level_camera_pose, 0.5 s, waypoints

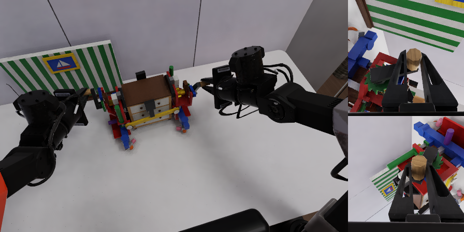R 86 496 413, -51 57 64, 13 79 -60, 16. L -249 504 386, 14 35 93, -11 -92 37, 15. Camera 663, 0 85 52, 100 0 0
R522624353449557564513579440016 L438626347514535593489408537015

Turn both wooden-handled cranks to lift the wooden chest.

R521625349445541573510589456000 L437627349515550585485416552000
